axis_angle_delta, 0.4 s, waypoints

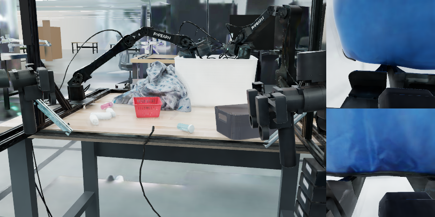R 219 -268 74, 2 13 -99, 100 -4 1, 80. L 219 -77 72, 39 -25 -88, -91 4 -42, 0. Camera -1329 -149 316, 96 15 -22, 16 -99 0

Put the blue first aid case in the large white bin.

right position: 0.0 0.6 -3.6; rotation: -0.99 0.02 0.11 2.3
left position: -0.2 -0.6 -3.4; rotation: 0.70 0.64 0.33 1.9
